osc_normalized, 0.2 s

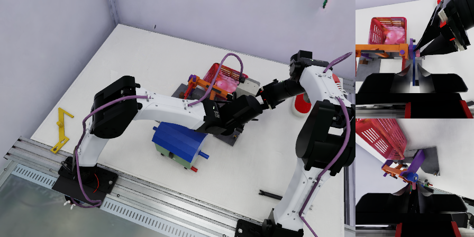R 391 -143 119, 5 58 -81, -60 -63 -49, 21. L 348 -115 117, 86 -19 -47, -20 -98 2, 16. Camera -153 -67 800, 50 17 -85, 33 -94 1

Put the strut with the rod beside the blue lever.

[0.003, 0.000, 0.004, 0.000, 0.000, 0.000, 0.52, -0.004, -0.003, 0.003, -0.003, -0.005, 0.003, 0.50]
